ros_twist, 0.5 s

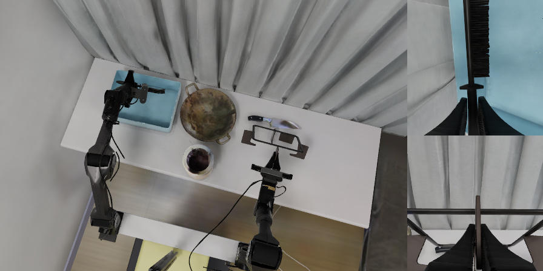R 402 -307 227, 100 -3 -4, -3 -100 0, 4. L 581 344 164, 60 0 -80, -80 0 -60, 11. Camera 77 -96 1484, 26 7 -96, 24 -97 0

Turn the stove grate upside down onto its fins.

right_twist: {linear: {x: -0.010, y: 0.000, z: -0.030}, angular: {x: -0.01, y: 0.07, z: -0.01}}
right_gripper: {position: 0.000}
left_twist: {linear: {x: 0.000, y: 0.000, z: 0.000}, angular: {x: 0.00, y: 0.00, z: 0.00}}
left_gripper: {position: 0.006}
